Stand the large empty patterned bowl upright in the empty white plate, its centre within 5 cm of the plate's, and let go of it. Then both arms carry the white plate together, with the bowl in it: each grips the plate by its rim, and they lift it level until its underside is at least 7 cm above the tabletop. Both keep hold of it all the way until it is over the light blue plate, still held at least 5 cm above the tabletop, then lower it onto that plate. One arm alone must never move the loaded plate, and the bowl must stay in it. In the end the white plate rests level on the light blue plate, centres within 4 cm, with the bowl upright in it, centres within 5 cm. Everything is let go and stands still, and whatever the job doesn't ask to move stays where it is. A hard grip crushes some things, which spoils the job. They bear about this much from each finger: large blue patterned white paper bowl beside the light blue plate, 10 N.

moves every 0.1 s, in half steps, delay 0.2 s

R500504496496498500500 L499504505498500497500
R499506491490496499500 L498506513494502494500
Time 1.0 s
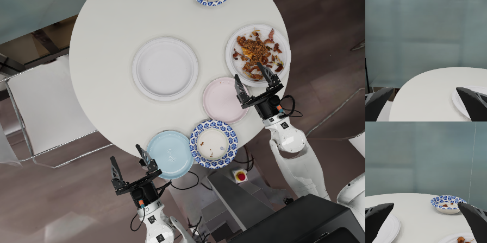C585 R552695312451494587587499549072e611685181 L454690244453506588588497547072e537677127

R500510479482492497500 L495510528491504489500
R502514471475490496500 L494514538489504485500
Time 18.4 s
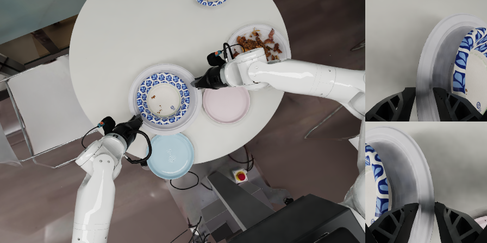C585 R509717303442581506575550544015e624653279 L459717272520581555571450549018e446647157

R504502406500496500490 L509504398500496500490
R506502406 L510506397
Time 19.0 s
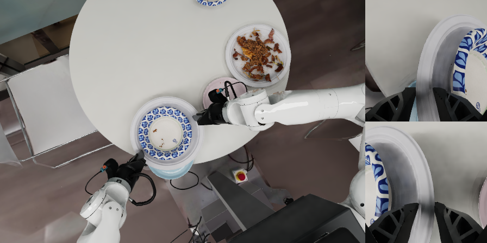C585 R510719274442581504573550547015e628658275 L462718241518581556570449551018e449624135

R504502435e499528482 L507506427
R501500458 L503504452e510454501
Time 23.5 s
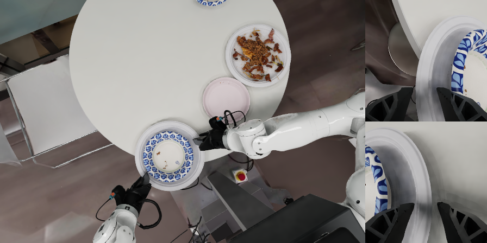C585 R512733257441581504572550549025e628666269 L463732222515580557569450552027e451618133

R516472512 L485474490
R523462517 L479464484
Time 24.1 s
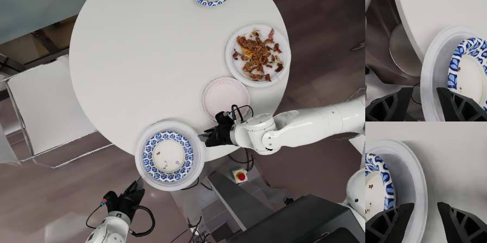C585 R518725260441581504571550549025e634660270 L458724218516580558569449551027e453609131

R510490506 L490494490
R504496502 L494500494
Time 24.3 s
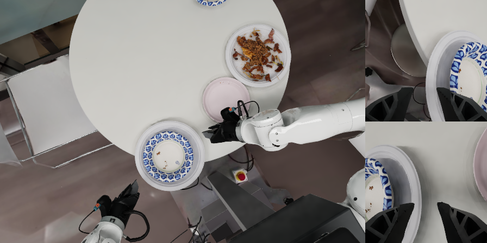C585 R520722263441581504571550549025e637657269 L455721216516580558569449551027e454605131

hold
hold
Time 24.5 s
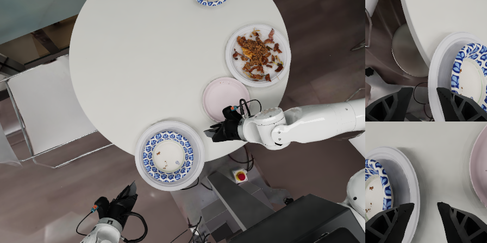C585 R521722263441580504571550549025e638656269 L454721215515580558569450551027e455604130

hold
hold
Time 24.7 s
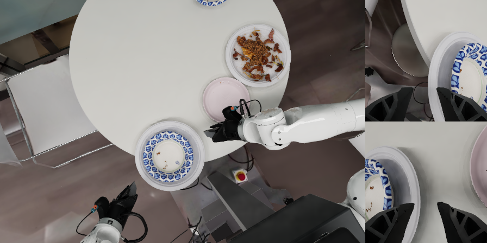C585 R521722263441580504571550549025e638656269 L454721215515580558569450551027e455604130

hold
hold
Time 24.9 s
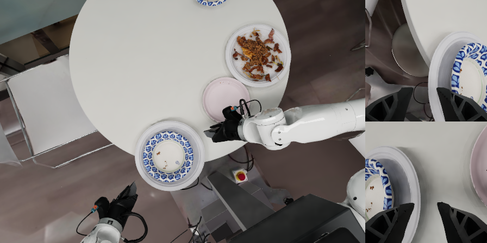C585 R521721263441580504571550549025e638656269 L454721215515580558569450552027e455604130

hold
hold
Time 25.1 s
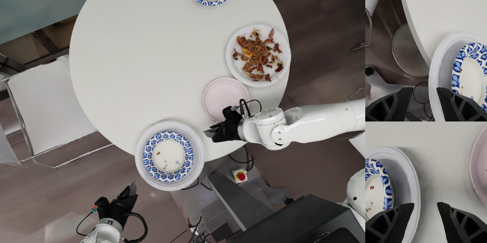C585 R521721263441580504571550549025e639656269 L454721215515580558569450552027e455604130

hold
hold
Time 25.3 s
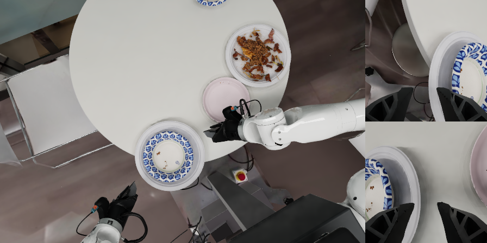C585 R521721263441580504571550549025e639656269 L454721215515580558569450552027e455604130

hold
hold
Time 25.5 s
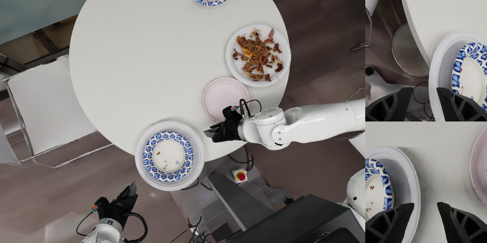C585 R521721263441580504571550549025e639655269 L454721215515580558569450552027e455604130

done
